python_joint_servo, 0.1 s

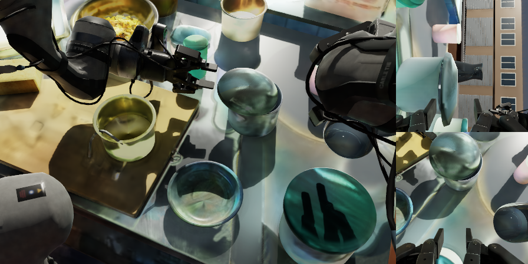R joints 37 -7 -12 -143 20 154 -46, 484 -60 226, 22 29 -93, 80 -60 0, 35. L joints 46 47 -30 -113 -68 109 60, 587 210 130, 22 -97 -8, 2 -8 100, 57. Camera -57 -21 811, 56 23 -80, 39 -92 1
right.servo_j([0.643, -0.116, -0.206, -2.489, 0.354, 2.686, -0.796])
right.gripper.move(0.035)
left.servo_j([0.799, 0.814, -0.532, -1.975, -1.186, 1.896, 1.040])
left.gripper.move(0.057)

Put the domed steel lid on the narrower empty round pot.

right.gripper.move(0.036)
left.servo_j([0.788, 0.767, -0.532, -1.971, -1.155, 1.885, 0.996])
left.gripper.move(0.056)
